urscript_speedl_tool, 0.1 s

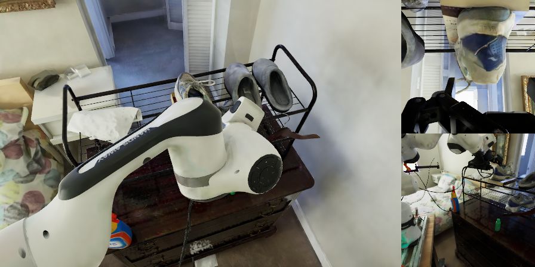R 17 543 467, -26 52 81, -95 0 -30, 88. Camera 997, 1 81 59, 100 -1 0

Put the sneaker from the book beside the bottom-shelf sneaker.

speedl(in_tool([-0.022, 0.001, 0.083, 0.04, 0.00, 0.01]), a=5)
rq_move(0)
